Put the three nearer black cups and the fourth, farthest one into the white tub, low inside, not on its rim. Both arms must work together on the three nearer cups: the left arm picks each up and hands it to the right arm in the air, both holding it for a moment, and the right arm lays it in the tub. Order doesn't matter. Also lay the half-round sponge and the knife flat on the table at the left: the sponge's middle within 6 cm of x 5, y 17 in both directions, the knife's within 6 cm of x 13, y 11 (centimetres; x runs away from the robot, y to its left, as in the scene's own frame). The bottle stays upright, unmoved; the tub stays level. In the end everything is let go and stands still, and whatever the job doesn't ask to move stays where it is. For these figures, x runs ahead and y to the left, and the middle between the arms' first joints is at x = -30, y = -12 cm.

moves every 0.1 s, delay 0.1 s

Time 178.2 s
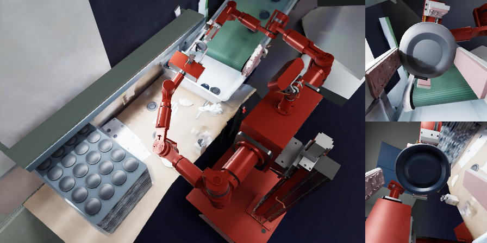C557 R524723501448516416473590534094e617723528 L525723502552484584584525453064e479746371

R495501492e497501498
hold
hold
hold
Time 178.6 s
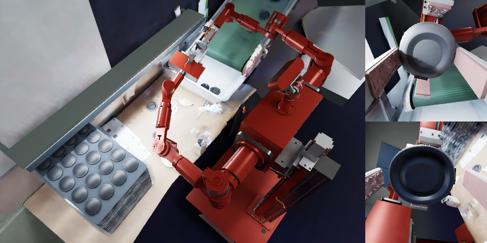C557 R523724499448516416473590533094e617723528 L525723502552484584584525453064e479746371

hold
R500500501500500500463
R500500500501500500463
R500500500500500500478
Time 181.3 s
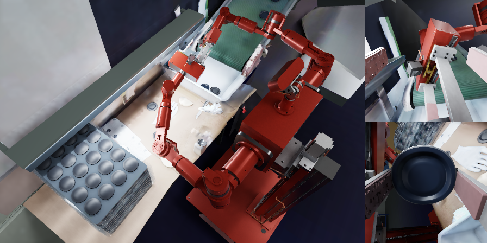C557 R520757496459557429477569568066e613720525 L525723502552484584584525453094e479746371

R517598532548482491490e485487489
R523585550549479491490e487486490
R525565564548477491490e488486490
R521542567543477492490e489487490
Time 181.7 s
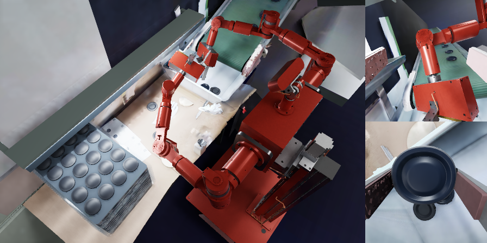C557 R529794516484596478457514589066e607715521 L525723502552484584584525453094e479746371

R516523563536479492490e491489491
R510510551527483493490e492492492
R505503530516489496490e495495495
R502500511506496498490e498498498
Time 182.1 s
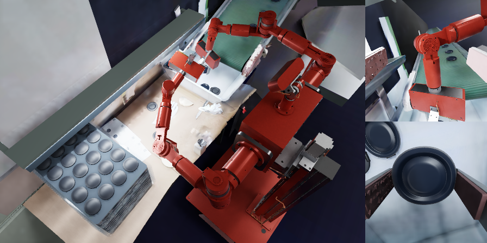C557 R534800536493599513437485576066e604711518 L525723502552484584584525453094e479746371

R500500502
R500500500
hold
hold
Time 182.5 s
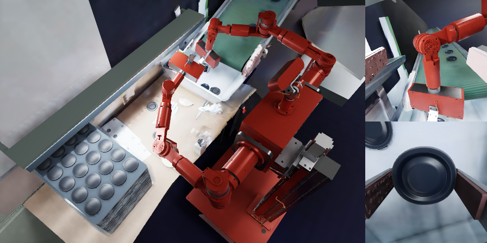C557 R534800538494598517435483574066e604711517 L525723502552484584584525453094e479746371

hold
L503504499500501503500e499498500
L513515495501504513500e497493500
L523531489501507525500e494487500
L526549483501511535500e492481499
L521568475501514543500e490477499
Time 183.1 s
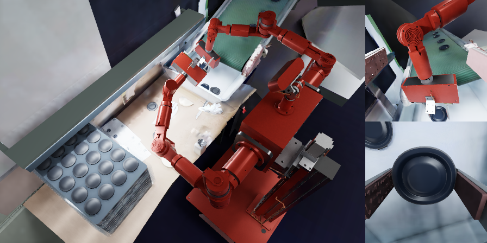C557 R534800538494598516435483574066e604711517 L534736497563502578566551445094e477741370

L508585466499517548500e489473497
L489597457496521552500e489470497
L464600448494523553500e490468496
L440597438491524551500e490468494
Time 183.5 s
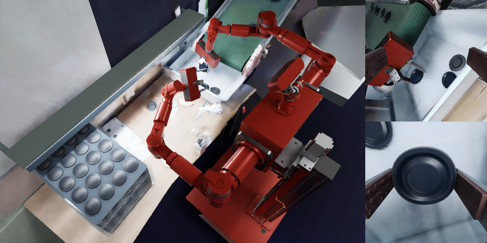C557 R534800538494598516435483574066e604711517 L530777479561555556496574432094e473729369

L420587430487524548500e491469493
L407569426484523544500e493471494
L402549426482521538500e494473494
L407531430481518531500e496477494
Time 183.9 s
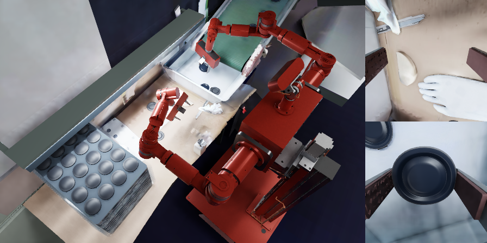C557 R534800538494598516435483574066e604711517 L498805452530591527439540432094e470719367

L420515438483514524500e497481494
L441505452487509517500e497485494
L465501472492505510500e498492497
L487500490497502504500e500497499
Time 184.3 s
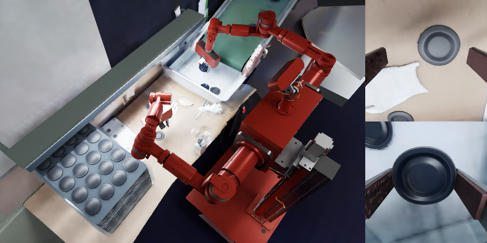C557 R534800538494598516435484574066e604711517 L469812428502600502420503440094e468711365

L498500498
hold
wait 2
L499507501e501505502
L499520501e502513504
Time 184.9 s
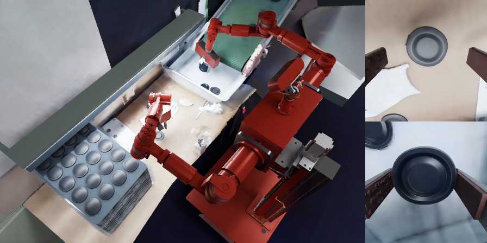C557 R534800538494598516435484574066e604711517 L467812427500600500419500441094e468711365

L500523501e502514504
L500512500e501508502
L500502500
hold
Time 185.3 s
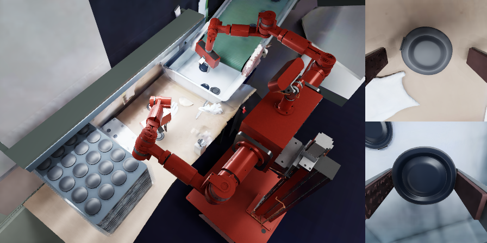C557 R534800538494598516435484574066e604711517 L467819427500600499419500441094e469715366

hold
hold
L500502500500500500488
L500503500500500500488
L500502500
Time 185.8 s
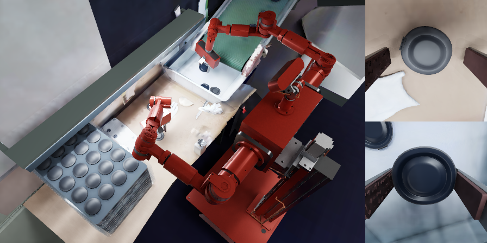C557 R534800538494598516435484574066e604711517 L467819427500600499419500441082e469715366

L500502500
L500502500
L500502500
L500503500
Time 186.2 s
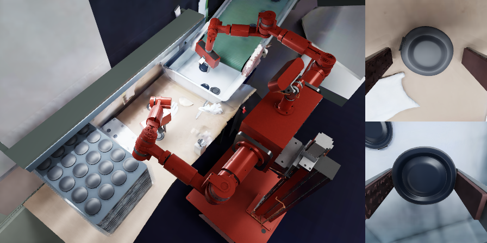C557 R534800538494598516435484574066e604711517 L467819427500600500419500441082e469716366

hold
hold
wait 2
R500505500 L500501500
R500511500 L500503501
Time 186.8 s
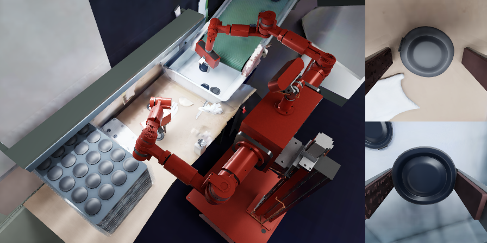C557 R534800538494598517435483574066e604711517 L467820427500600500419500441082e469716366

R500513500 L500505501
R500513500 L500505500
R500513500 L500505500
R500513500 L500504500
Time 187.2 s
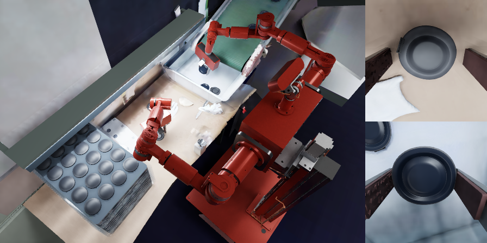C557 R534805537494598516435484574066e603714517 L467822427500600500419500441082e469717366

R500513500 L500502500500500500475
R500513499 L500501500500500500475
R500513499 L499502499500500500489
R500513500 L499501499500500500492
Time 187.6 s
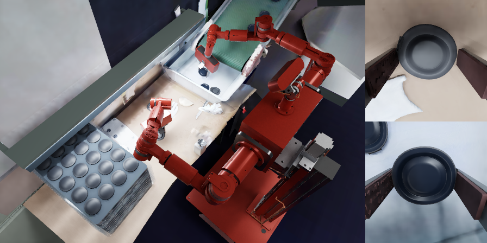C557 R534810537494598516435484575066e603717517 L468822428500600500419501442067e469717367

R501513501 L499501499500500500492
R500513500 L500501499499500500492
R500510500 L499499499
R500508499 L499496499
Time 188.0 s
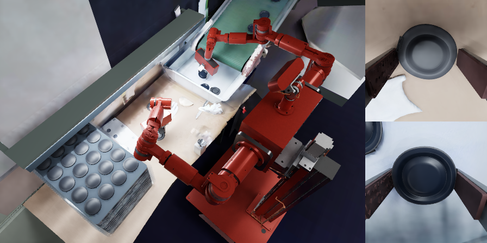C557 R534816537494599516435484575066e602720516 L468822428501600500419500442067e470717367

R500504500500500500514 L500494499
R500501500500500500510 L500493499
R500500500500500500505 L500492500
L500492500
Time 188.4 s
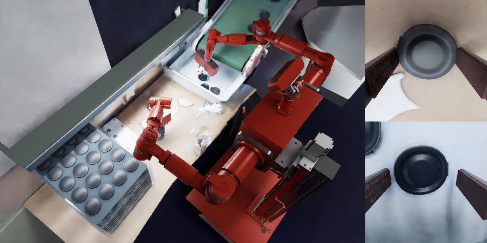C557 R534817537494599516435484575076e602721516 L467820427500600499419500441067e469716366

R500496500 L500491500
R500491500 L500491500
R500489501 L500491500
R500488500 L500491500
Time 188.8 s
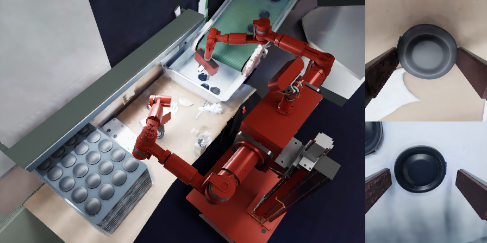C557 R534814537494598516435484574076e602719516 L467816427500600499419500441067e469714366

R500488500 L500491500
R500488501 L500491500
R500488500500500500518 L500491500
R500488500500500500518 L500491500
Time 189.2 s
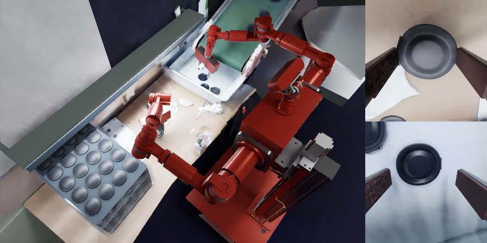C557 R534810538494598517435484574088e603716517 L467813427500600499419500441067e469712365

R500488500500500501506 L500491500
R500487500 L500491500
R500487501 L500491500
R500488500 L500492500
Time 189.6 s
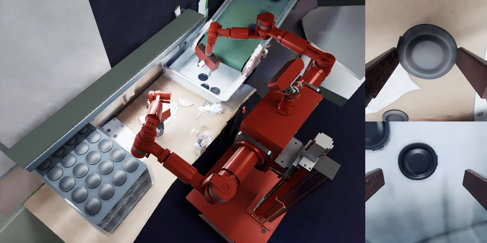C557 R534804538493598517435483574094e604713518 L466809428500600499419500441067e469709365

R500488500 L500491500
R500488500 L500491500
R500493500 L500495500
R500498500
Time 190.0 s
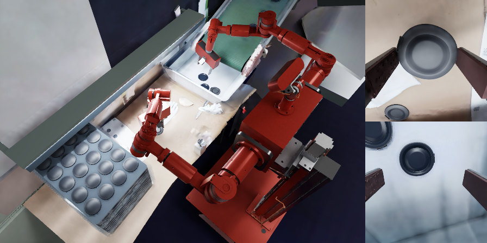C557 R534800538493598517435483574094e604711518 L466806428500600499419500441067e469708365

hold
hold
R498499495497503501500e499501499
R494495479488509503500e501503501
R489488460478516507500e505505505
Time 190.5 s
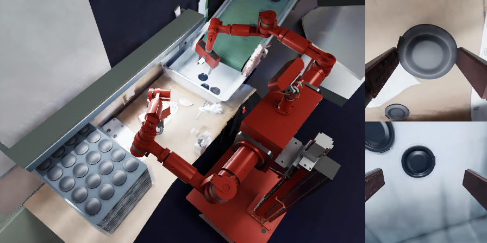C557 R533799535492599512438486577094e605711518 L466806428500600499419500441067e469708364

R483474445468523509500e510505509
R477455439461526510500e511506510
R473433440455527510500e513507511
R474411450452525510500e514507512
